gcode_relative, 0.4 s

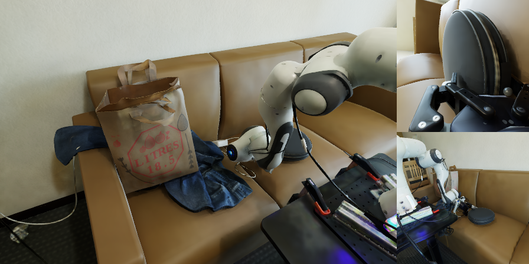R 493 -134 31, 5 -92 -39, -17 37 -91, 82. Camera 32 617 802, 64 -39 -67, -47 -88 6

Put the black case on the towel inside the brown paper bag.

G91 G1 X0.0 Y-0.3 Z-0.3 A-0.3 B0.2 C-0.3 S42.2
